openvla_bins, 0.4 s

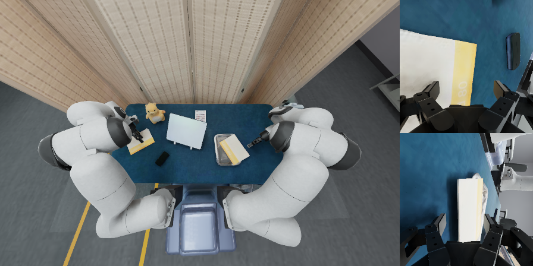R 378 98 853, -78 57 27, -41 -13 -90, 60. L -462 54 893, 41 74 53, 48 31 -82, 85. Camera 884, -1 -38 -93

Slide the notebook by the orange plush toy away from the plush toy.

128 128 128 128 128 128 180 157 107 131 152 158 121 255
